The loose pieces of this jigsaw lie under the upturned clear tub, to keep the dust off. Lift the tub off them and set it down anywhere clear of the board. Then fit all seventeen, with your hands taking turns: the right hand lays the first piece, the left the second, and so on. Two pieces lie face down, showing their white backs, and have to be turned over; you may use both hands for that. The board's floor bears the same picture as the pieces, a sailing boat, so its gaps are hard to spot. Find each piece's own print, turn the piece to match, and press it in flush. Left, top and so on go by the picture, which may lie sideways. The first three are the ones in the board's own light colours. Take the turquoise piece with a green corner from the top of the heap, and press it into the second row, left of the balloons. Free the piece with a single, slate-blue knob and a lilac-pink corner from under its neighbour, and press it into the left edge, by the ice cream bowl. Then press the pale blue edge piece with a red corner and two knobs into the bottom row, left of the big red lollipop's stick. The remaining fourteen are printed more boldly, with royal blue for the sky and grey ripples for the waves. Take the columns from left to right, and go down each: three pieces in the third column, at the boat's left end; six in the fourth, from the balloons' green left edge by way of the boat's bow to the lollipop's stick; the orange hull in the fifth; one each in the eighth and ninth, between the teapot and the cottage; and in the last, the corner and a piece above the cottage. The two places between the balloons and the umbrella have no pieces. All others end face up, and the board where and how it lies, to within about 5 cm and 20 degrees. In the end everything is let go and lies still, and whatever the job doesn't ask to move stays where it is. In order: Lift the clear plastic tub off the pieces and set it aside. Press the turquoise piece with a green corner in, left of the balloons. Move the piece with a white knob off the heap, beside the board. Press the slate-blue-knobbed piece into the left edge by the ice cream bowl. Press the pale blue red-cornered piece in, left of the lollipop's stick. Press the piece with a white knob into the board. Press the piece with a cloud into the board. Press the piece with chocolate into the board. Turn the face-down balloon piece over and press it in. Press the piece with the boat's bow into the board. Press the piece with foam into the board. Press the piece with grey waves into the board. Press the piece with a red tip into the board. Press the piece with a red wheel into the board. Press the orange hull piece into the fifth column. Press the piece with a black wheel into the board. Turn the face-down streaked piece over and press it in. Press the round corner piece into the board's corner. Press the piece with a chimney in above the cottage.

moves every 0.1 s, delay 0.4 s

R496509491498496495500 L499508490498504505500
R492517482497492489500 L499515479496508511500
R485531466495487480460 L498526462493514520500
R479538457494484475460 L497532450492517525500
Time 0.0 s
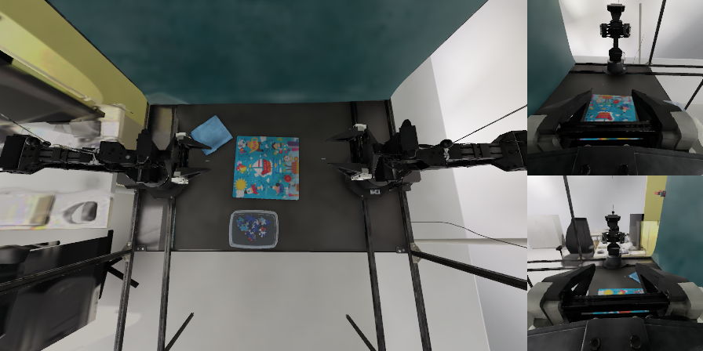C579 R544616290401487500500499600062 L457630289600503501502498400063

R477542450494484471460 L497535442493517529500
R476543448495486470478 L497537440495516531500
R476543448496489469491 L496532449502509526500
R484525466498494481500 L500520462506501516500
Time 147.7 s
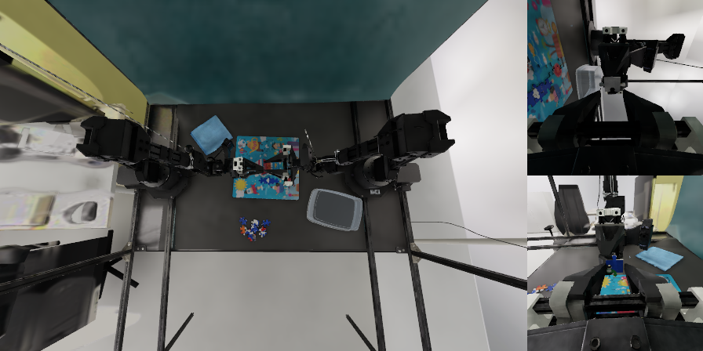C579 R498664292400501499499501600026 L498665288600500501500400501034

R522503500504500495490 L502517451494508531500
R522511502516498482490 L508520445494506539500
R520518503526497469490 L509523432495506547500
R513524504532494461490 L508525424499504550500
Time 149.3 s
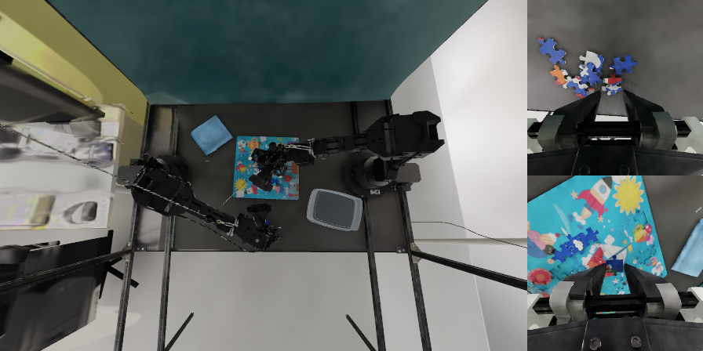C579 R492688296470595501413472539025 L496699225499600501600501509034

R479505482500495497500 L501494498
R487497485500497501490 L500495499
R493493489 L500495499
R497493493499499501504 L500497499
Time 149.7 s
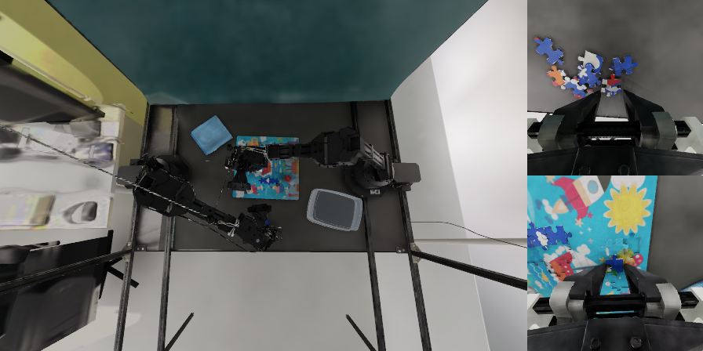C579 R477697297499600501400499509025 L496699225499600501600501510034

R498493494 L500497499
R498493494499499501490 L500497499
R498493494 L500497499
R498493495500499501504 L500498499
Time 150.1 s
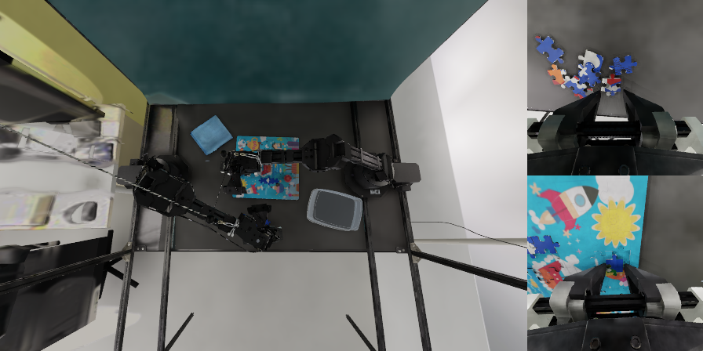C579 R472700294502600501400502505025 L496699225499600501599501511034

R499494496 L500498500
R499494499500499501490
R499495501
R499495501500500501504
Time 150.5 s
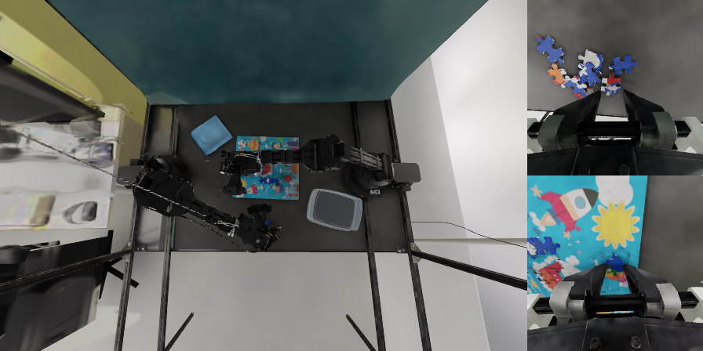C579 R472700293502600501400502505025 L496699225499600501599501511034

R499495501
R499495501500500501490
R499496501
R500497501500500501504
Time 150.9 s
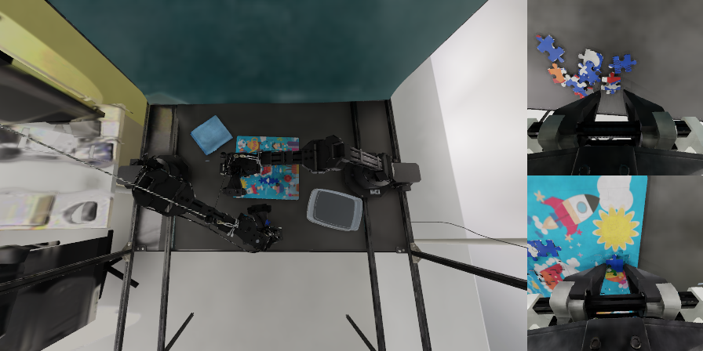C579 R472700292502600501400502504025 L496698225500600500599500511034

R500498501
R501500501500500500490
R502502500
R502503500500500499504
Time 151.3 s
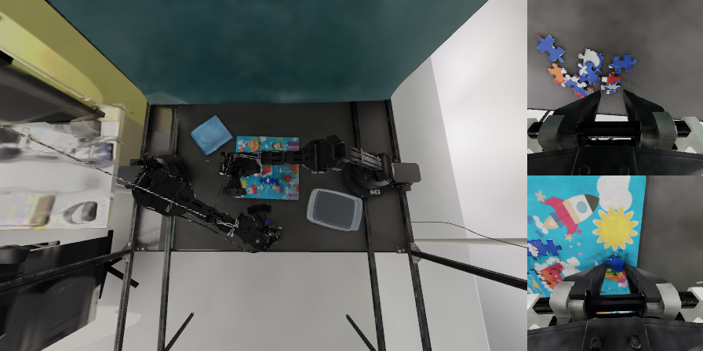C579 R472699292501600501400501504025 L496698225500600500599500511034

R501503500
R501502500500500499490
hold
R500501500500500500504
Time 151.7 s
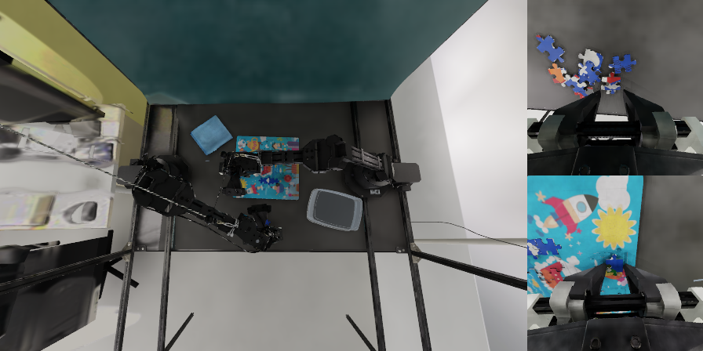C579 R471698292500600501400500504025 L496698225500600500599500511034

hold
R500501501500500500490
R495504497
R490507495499500500504
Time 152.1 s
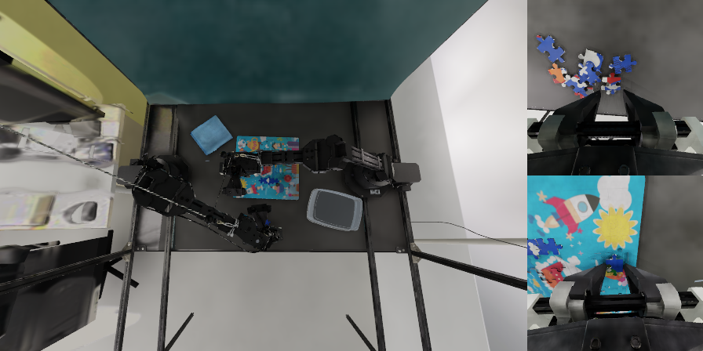C579 R472699292501600501400501504025 L496698225499600501599500511034

R492508496
R496507497499500499490
R499505498
R499505498500500499504
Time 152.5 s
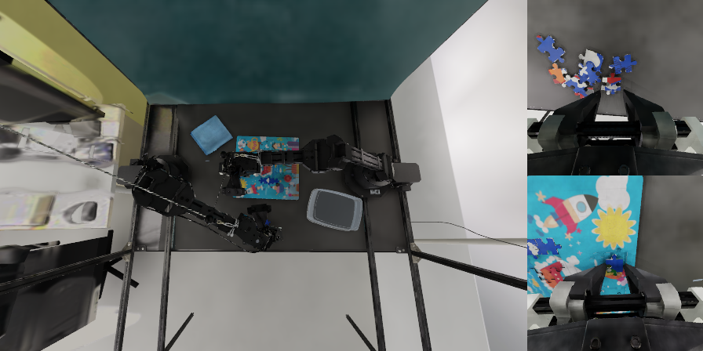C579 R471698292500600500400500504025 L496698225499600501599500511034

R500506498
R499505498500500500490
R499504498
R500502498500500500504
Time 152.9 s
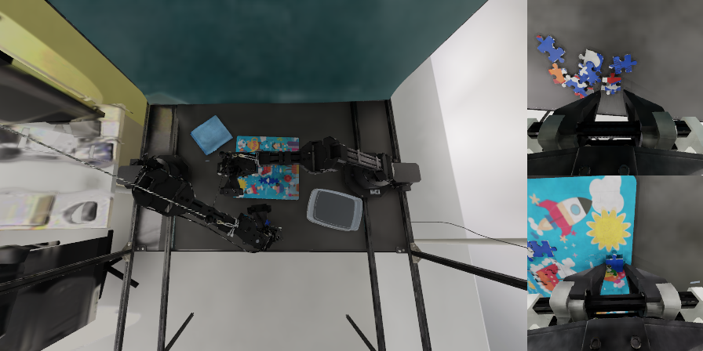C579 R469699292500600500400500504025 L496698225499600501599500511034

hold
R500501499500500500490
hold
R500501500500500500504
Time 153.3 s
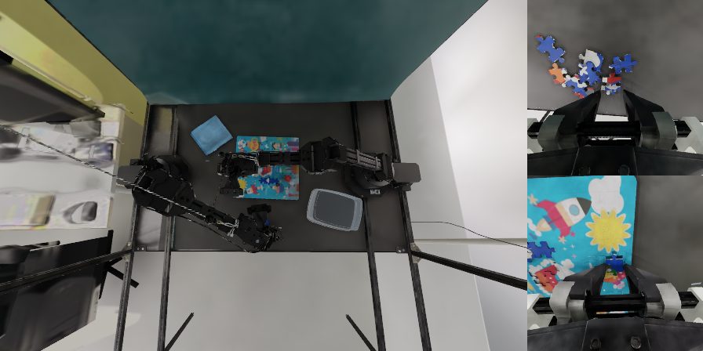C579 R469700292501600500400501504025 L496698225499600501599500511034

hold
R504498502500500500490
R509496505
R508495505500500500504
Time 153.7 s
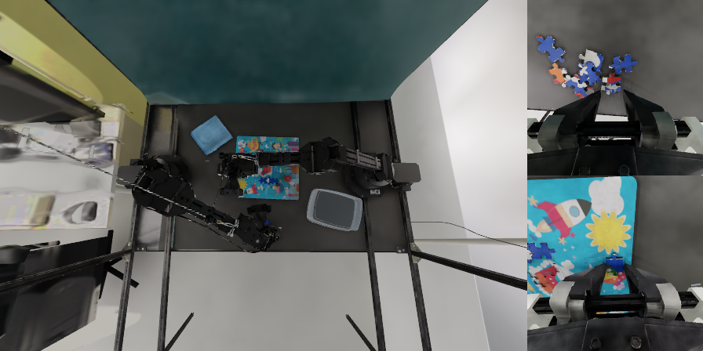C579 R469700291501600500400501504025 L496698225499600501599500511034

R505494505
R498497500500500500490
R494499498
R494499498500500500504
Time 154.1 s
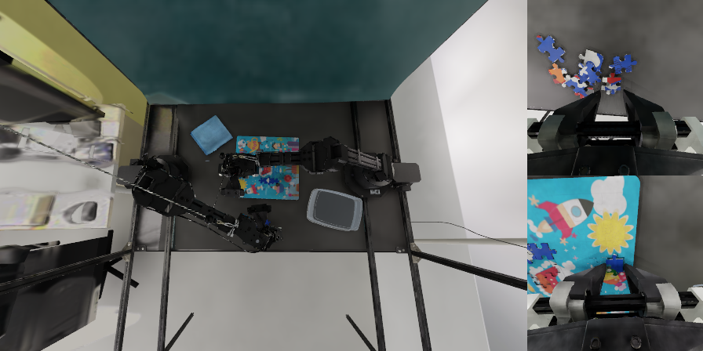C579 R470700291500600500400501504025 L496698225499600501599500511034

R498501499
R499499500500500500490
hold
R500499500500500500504
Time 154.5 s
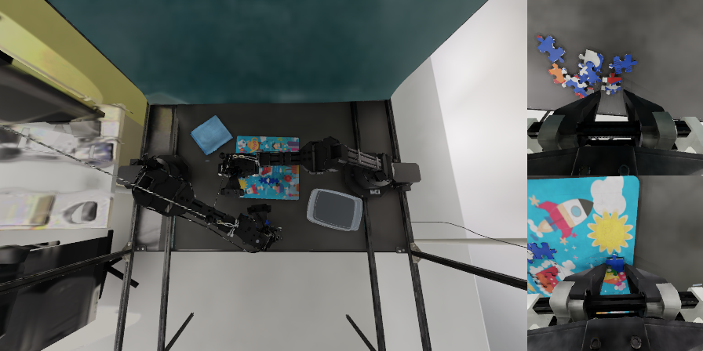C579 R470700291500600500400501504025 L496698225499600501599500511034

R504496502
R508494505500500500490
R507493505
R505493505500500500504
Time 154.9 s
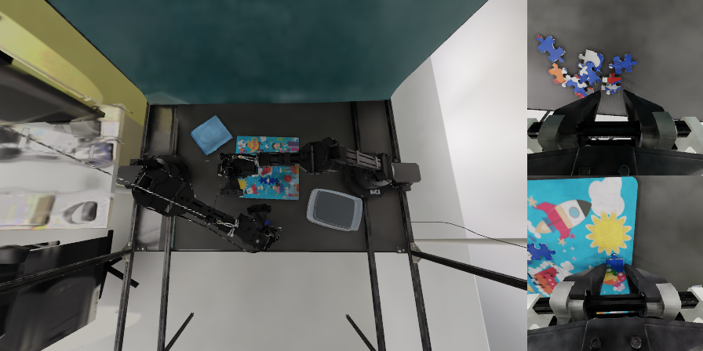C579 R469701291501600500400501503025 L496698225499600501599500511034

R499496501
R494497498500500501490
R494498499
R497501500500500500504
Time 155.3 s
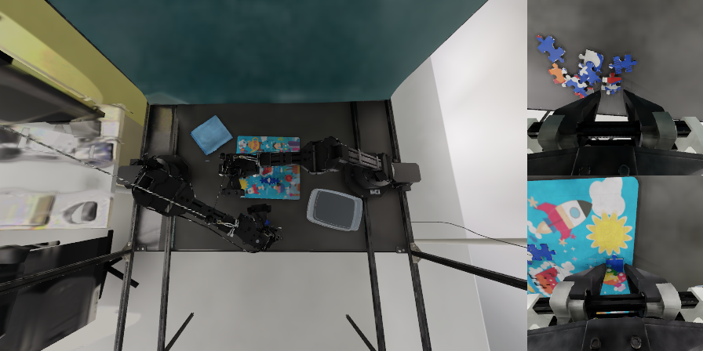C579 R471701291501600500400501503025 L496698225499600501599500511034

hold
R500500500500500500490
hold
R500500500500500500504
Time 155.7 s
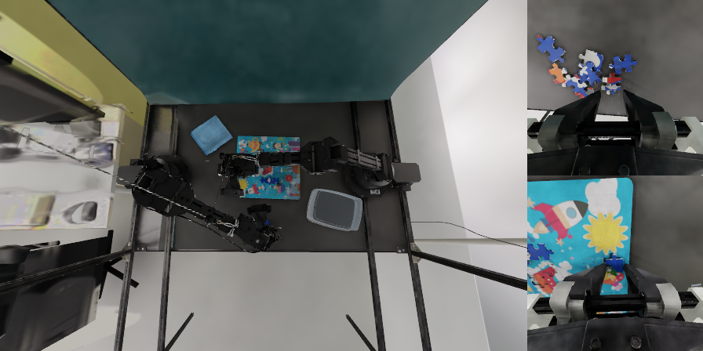C579 R469700291500600500400500503025 L496698225499600501599500511034

R507498502
R513495505500500500490
R510492505
R506493505500500500504
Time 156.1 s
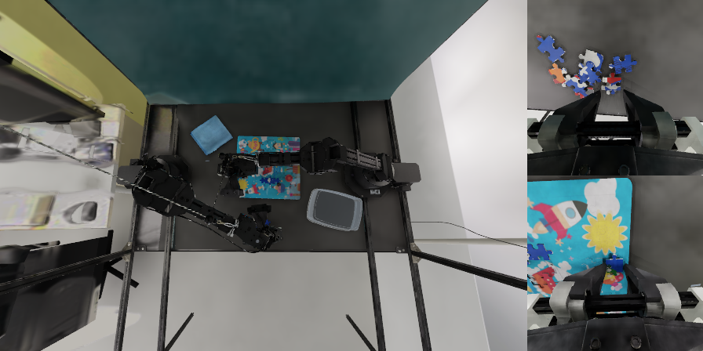C579 R469700291500600500400500503025 L496698225499600501599500511034

R498496500
R493499498500500500490
R493500499
R497501499500500500504
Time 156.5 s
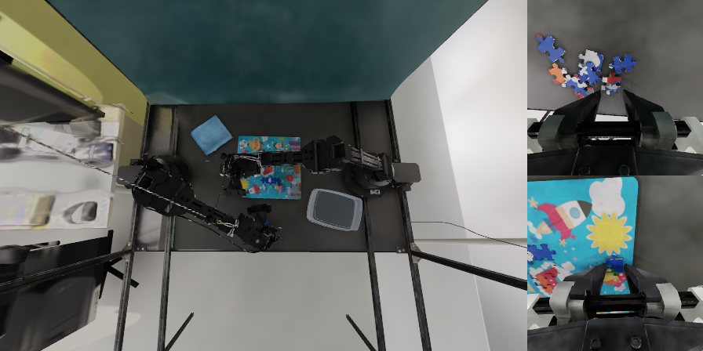C579 R472701291501600500400501503025 L496698225499600501599500511034

hold
R499499500500500501490
hold
R499499501500500500504
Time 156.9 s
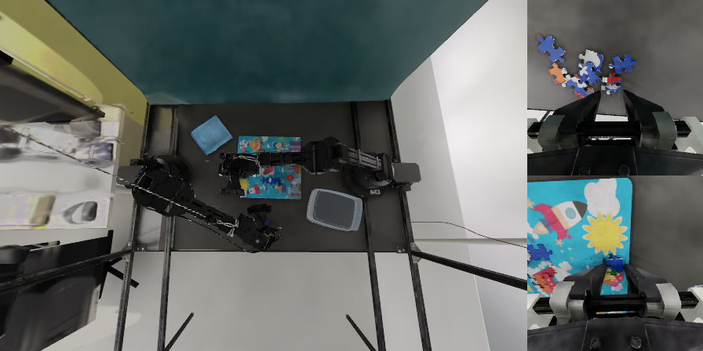C579 R470700291501600500400501503025 L496698225499600501599500511034

hold
R500499501500500500490
hold
R500501500500500500504
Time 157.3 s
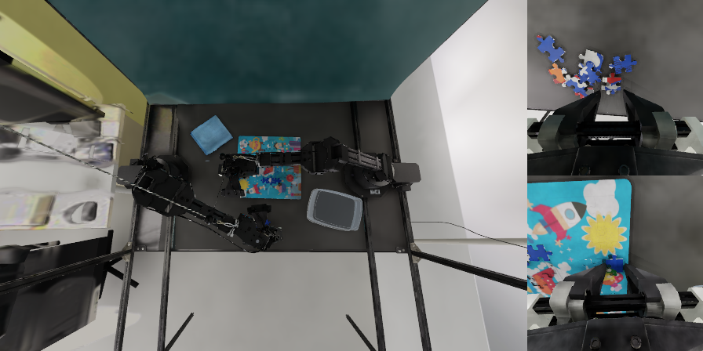C579 R470700291501600500400501503025 L496698225499600501599500511034

R507498503
R514495506499500500490
R511492506
R506493505499500501504
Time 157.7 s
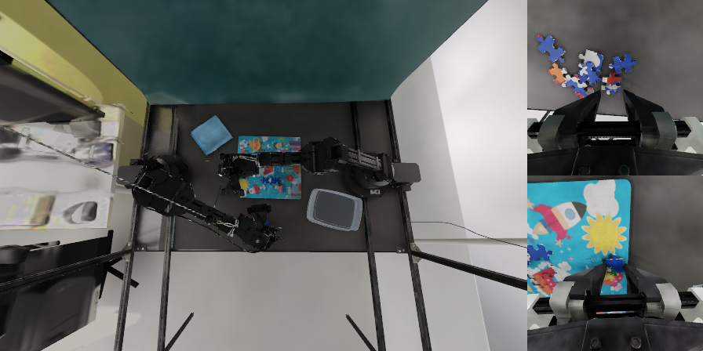C579 R470700291501600500400501503025 L496698225499600501599500511034

R498496502
R493499499500500501490
R493498499
R496500500500500500504
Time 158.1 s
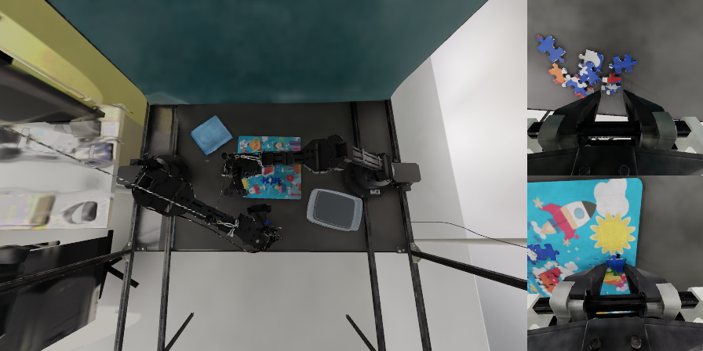C579 R473700291502600499400502503025 L496698225499600501599500511034

hold
R499500501500500500490
hold
R499499500500500500504
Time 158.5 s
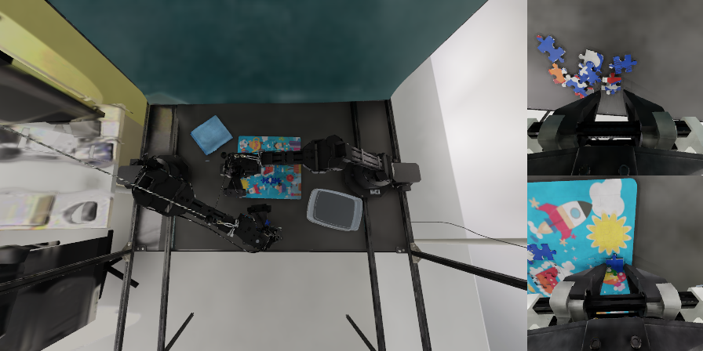C579 R472700291501600499400501503025 L496698225499600501599500511034

R499500500500500500514
R500500500500500500509
R500500500500500500505
hold
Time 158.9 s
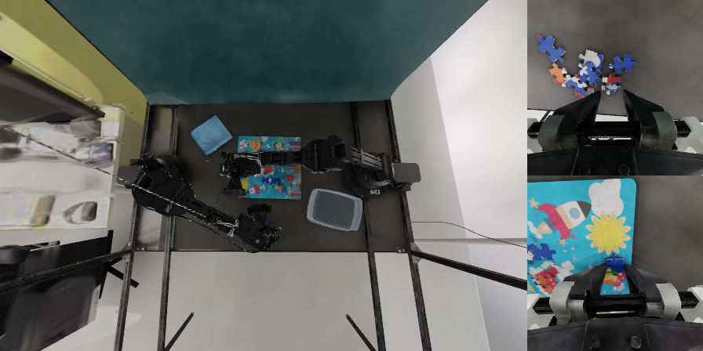C579 R472700291501600499400501503025 L496698225499600501599500511034

hold
hold
hold
hold
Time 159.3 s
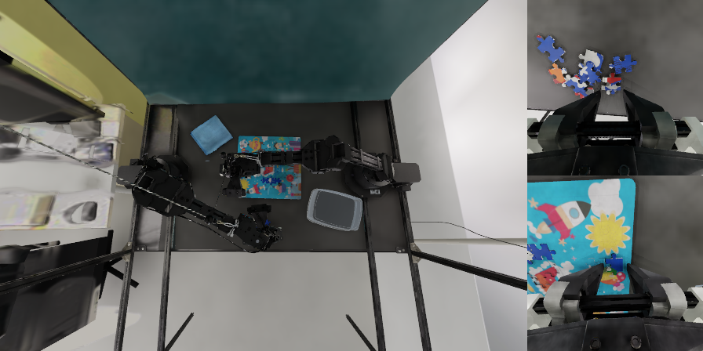C579 R471700291501600499400501503034 L496698225499600501599500511034

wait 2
R500499500500500500508
R500498500500500500508
R502497500501500500505
R504496501
R504497500
R502497500
R502500499
R502502499
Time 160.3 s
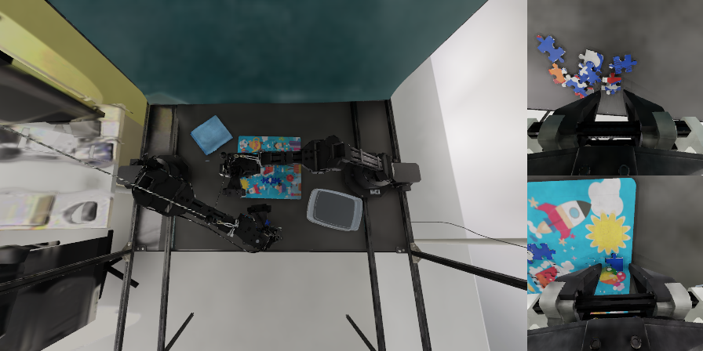C579 R472700291501600499400501503040 L496698225499600501599500511034

R502502499
R502501499
R502501499501500500485
R503501499501500500485
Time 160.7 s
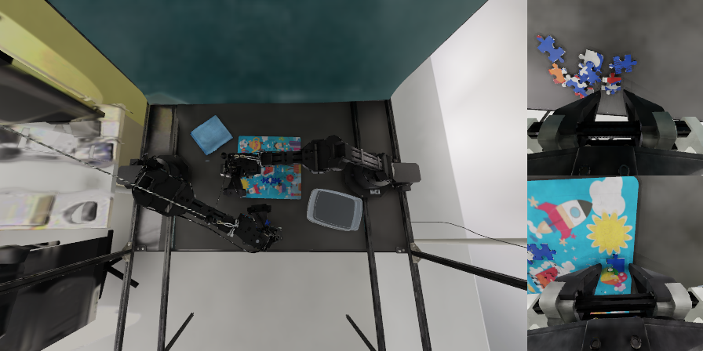C579 R472701291501600499400501503040 L496698225499600501599500511034

R503501499501500499491
R504501499
R503501499
R503501500
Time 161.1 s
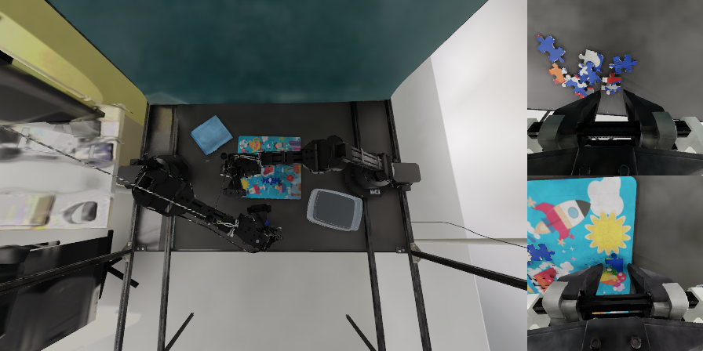C579 R472701291500600500400500503036 L496698225499600501599500511034

R502501500
hold
hold
R501498499500500500514
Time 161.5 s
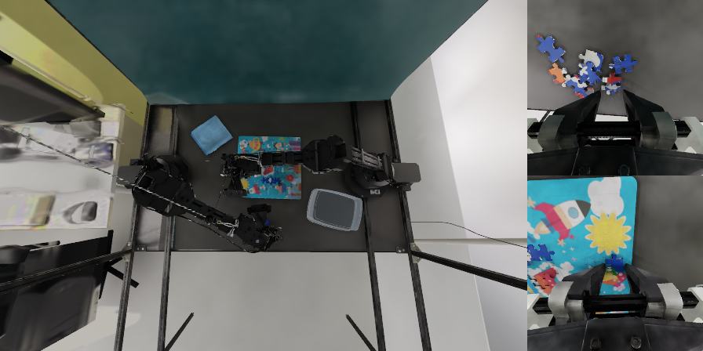C579 R472701291500600500400500503028 L496698225499600501599500511034

R500496499500500500514
R498494500500500500509
R495492500
R494492500
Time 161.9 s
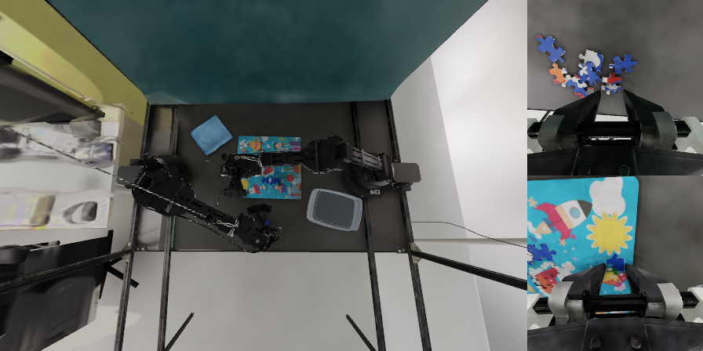C579 R472701291500600500400500503027 L496698225499600501599500511034

R493495501
R494497501
R494497501
R494498501
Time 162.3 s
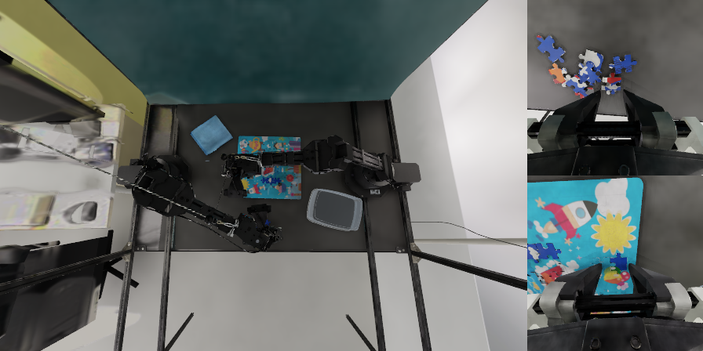C579 R473699291503600500400503503040 L496698225499600501599500511034

R494498501
R496498501
R498499501
hold
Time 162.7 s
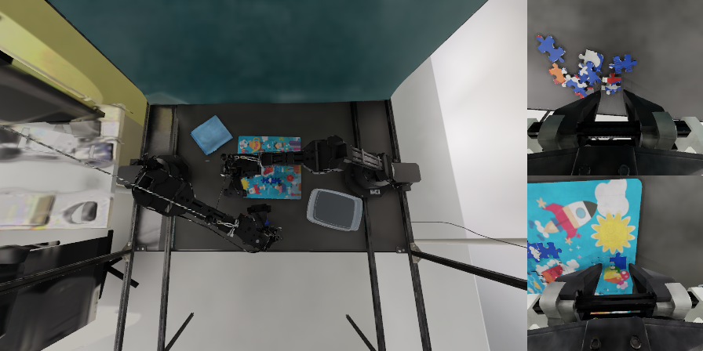C579 R473699291503600501400503503040 L496698225499600501599500511034

hold
hold
hold
hold
R500501501500500501466
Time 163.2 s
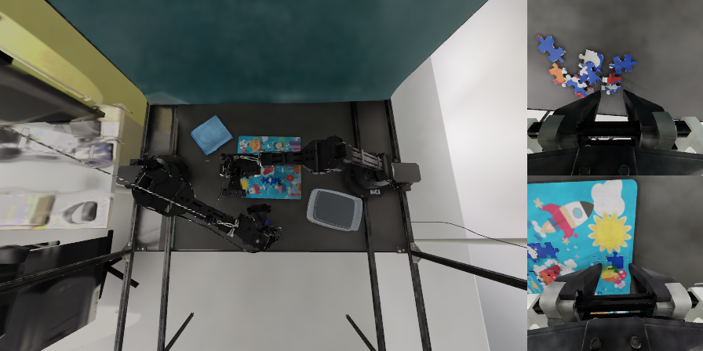C579 R472698291501600501400501503040 L496698225499600501599500511034

R499501500500500501466
R501504500500500500479
R502506500
R502508500
R503509500
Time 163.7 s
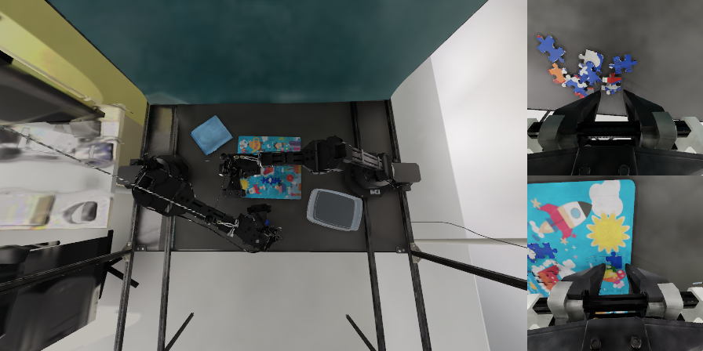C579 R472698291501600501400501503028 L496698225499600501599500511034

R503509500
R504509500
R504507500
R504506500
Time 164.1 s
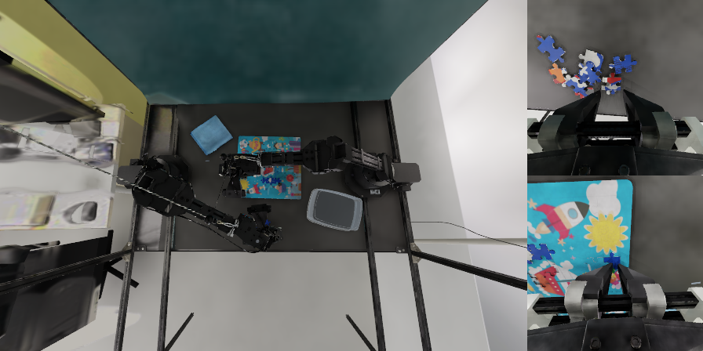C579 R471699291499600501400499503004 L496698225499600501599500511034

R504505500
R504504500
R504505500
R503504500
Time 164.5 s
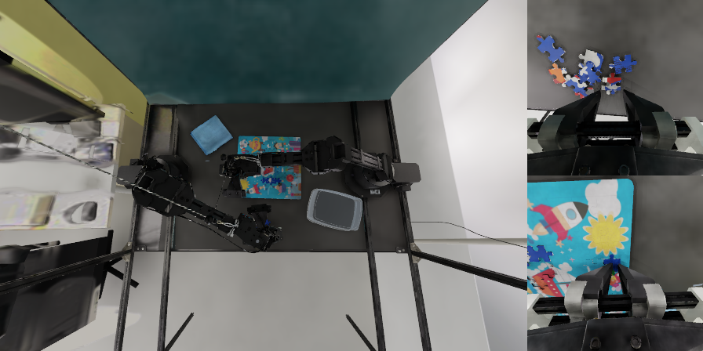C579 R471700291499600501400499503004 L496698225499600501599500511034

R502503500
R502503500
R502502500
R502502500
R502503500
R502503500
R502502500
R501503500
R502503500
R501503500
R501498500 L501502500
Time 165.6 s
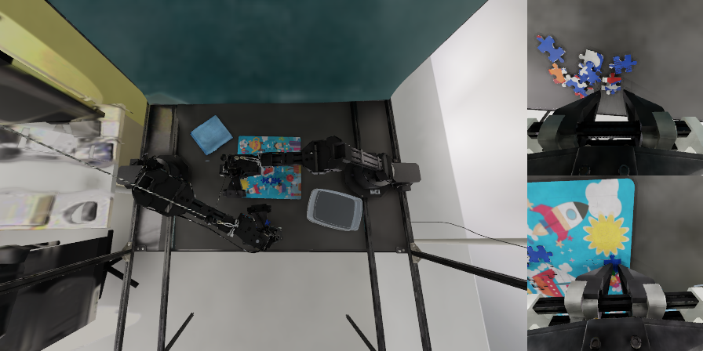C579 R471701291499600501400499503004 L496698225499600501599500511034

R500494500 L502505499
R500495500 L501509500
R498496500 L501513500
R496495500 L500511500
R496496500 L499511501
R496496500 L498510502
R496496500 L498509502
R497496500 L498509501
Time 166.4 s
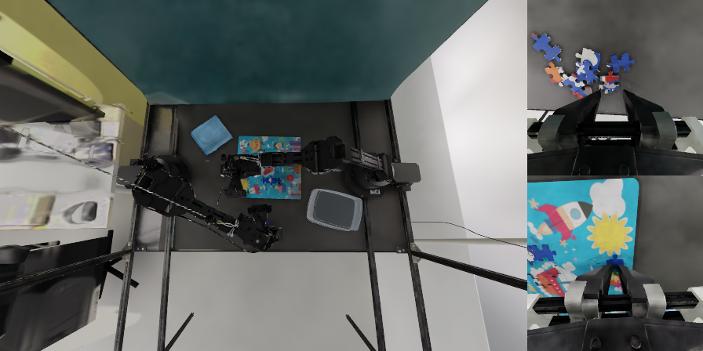C579 R472701291502600501400502503004 L497699224501600500599499511034

R498497500 L498509502
L498507501
L499504501
L500502501
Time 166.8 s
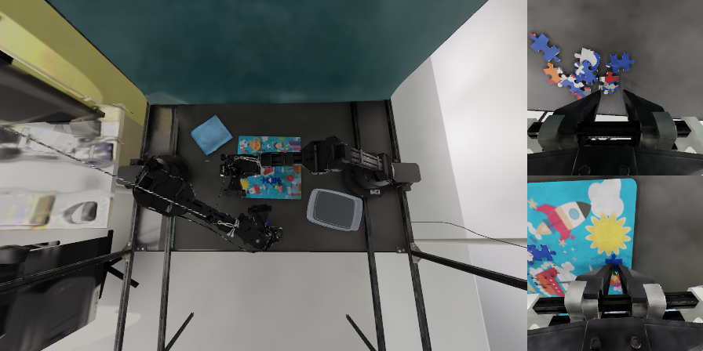C579 R472700291501600501400501503004 L497699224501600500599499511034

hold
hold
hold
hold
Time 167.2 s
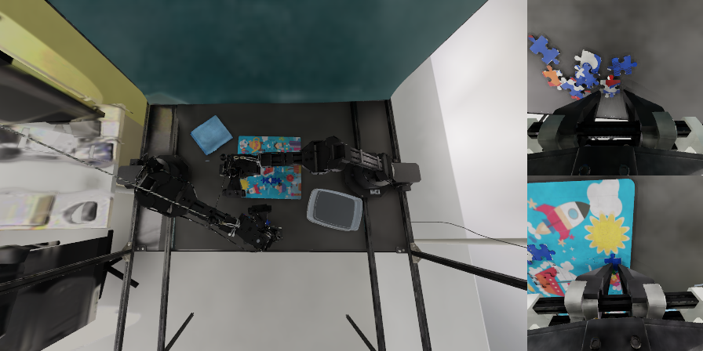C579 R471700291501600501400501503004 L497701225500600500599500511034

R502487500
R504474499500502500500
R527467494500513501540
R548465490500524502540
R564471484500529502535
R573481481500530500516
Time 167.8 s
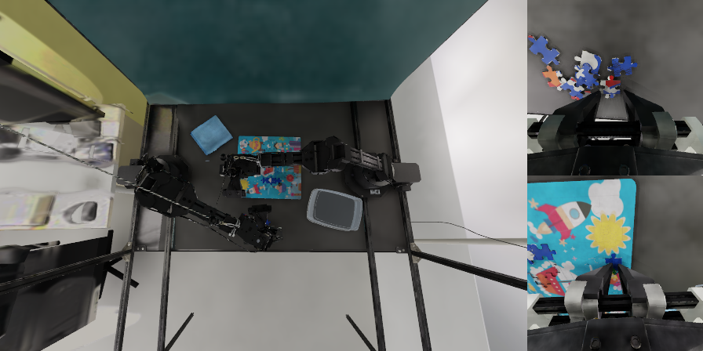C579 R472699291502600501400502504004 L497701225500600500599500511034

R576486480500530499506
R577488482500530499500
R577489483500529500500 L500500500500500500485
R577490484500529500500 L500500500500500500485
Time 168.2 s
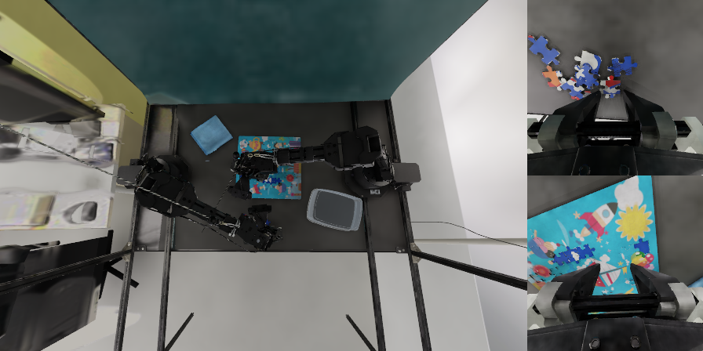C579 R488689288501600500406501535048 L497701225500600501599500511034

R577493484500528499500 L500500500500500500492
R576494484500527498500 L500500499500500500493
R568496486500522498500 L499487501500500500493
R560498488500518498500 L499474503500500500494
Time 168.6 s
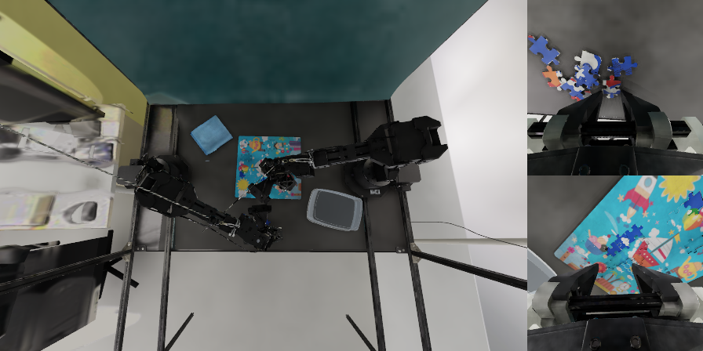C579 R511684283501600500424501565051 L497701225500600501599500511027

R545501492501512498500 L498470526500503499504
R534504494501508497500 L499468547499505497490
R521506497501504497500 L499480570499504498490
R512507499501501497500 L498490580499503499504
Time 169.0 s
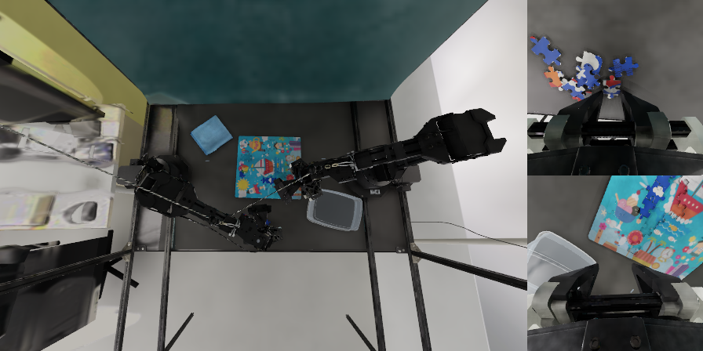C579 R538679277500600500455500589051 L496701225498600501599502511026

R507507501501499497500 L496495582500503499500
R506508501501499497500 L493497579500503499500
R506508501501499497500 L492498576
R506508501501499497500 L492499575500501499500
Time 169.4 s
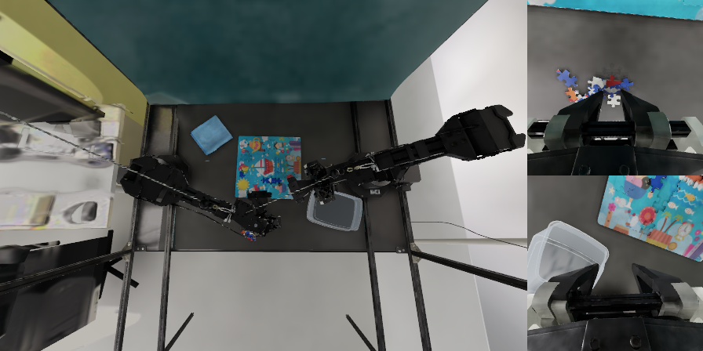C579 R548677275499600500464500593051 L495694241499600501600501503026

R504506501 L500503565
R502505501 L507507555
R501503500 L511509536
L513512523
